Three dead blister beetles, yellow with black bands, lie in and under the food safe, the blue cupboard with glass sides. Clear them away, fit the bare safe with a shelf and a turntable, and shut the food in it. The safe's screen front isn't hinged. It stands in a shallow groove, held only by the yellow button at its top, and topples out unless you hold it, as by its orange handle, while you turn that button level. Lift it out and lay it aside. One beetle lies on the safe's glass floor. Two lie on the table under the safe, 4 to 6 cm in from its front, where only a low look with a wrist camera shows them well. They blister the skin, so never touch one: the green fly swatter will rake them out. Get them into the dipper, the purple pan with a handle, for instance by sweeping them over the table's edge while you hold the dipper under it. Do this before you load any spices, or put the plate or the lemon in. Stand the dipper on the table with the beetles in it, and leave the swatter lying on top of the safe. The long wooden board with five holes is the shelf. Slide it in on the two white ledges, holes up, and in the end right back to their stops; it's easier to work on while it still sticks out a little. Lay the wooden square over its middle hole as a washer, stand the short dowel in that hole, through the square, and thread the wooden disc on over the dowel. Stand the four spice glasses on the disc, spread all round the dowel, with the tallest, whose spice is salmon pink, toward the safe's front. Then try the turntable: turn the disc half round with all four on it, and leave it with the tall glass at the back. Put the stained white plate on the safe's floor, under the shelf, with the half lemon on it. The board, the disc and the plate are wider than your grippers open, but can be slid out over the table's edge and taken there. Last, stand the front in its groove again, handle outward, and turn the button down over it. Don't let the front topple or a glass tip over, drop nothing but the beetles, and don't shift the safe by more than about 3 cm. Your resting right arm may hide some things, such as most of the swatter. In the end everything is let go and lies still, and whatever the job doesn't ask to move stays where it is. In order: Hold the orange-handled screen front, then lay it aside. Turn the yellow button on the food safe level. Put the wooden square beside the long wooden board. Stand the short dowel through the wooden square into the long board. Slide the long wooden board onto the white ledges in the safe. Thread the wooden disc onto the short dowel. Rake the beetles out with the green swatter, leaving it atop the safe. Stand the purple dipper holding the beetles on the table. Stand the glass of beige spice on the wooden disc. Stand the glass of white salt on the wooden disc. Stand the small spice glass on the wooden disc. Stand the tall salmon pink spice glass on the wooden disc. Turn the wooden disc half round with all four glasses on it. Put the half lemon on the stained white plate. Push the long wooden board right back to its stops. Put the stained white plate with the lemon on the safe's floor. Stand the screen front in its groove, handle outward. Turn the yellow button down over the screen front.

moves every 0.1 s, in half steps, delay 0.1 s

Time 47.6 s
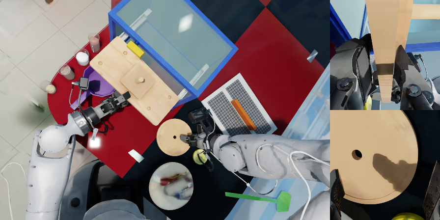C576 R569699247471592525592520533080e596562233 L511675284583506555512401492016e447657170

L502528506487500485490e493502518
L509524513489500489490
L519518519493500491490
L528506530
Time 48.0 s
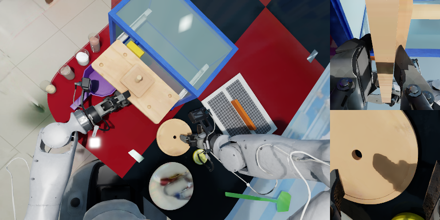C576 R569699247471592525592520533080e596562233 L512680286583503555503400501016e447658173

L532500534
L535496538
L535498538e501496546
L528502530e493498540
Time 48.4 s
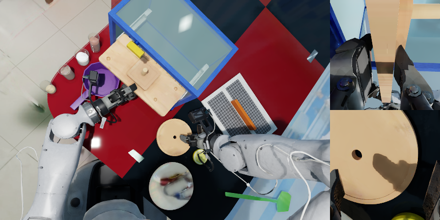C576 R569699247471592525592520533080e596562233 L518681293583502556501400502016e450657181

L521508521
L509506511500502502527
L504504502498502502527
L502504498500502502522
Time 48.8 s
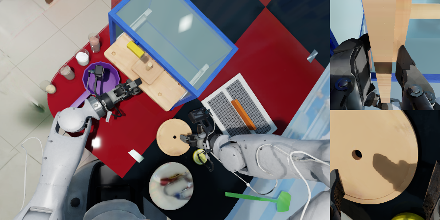C576 R569699247471592525592520533080e596562233 L521681297583502555501400501028e449657186

L500506496500500500506
L500508496
L500510496
L500510496
